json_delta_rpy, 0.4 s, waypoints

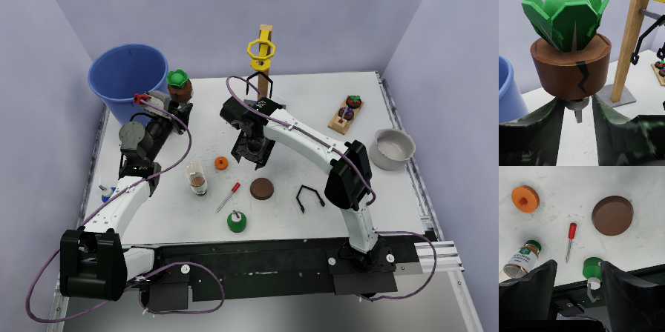R 285 15 146, 20 1 -98, -44 -89 -10, 54. L 395 188 307, 87 -47 15, -48 -88 -3, 31. Camera -158 35 957, 47 -2 -88, -5 -100 0

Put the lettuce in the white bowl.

{"right": {"position": {"x": 5.9, "y": -55.7, "z": 44.3}, "rotation": {"roll": -5.0, "pitch": -6.1, "yaw": 10.9}, "grip": 0.73}, "left": {"position": {"x": 5.7, "y": -59.4, "z": -17.5}, "rotation": {"roll": -1.0, "pitch": 2.2, "yaw": -6.1}, "grip": 0.00}}
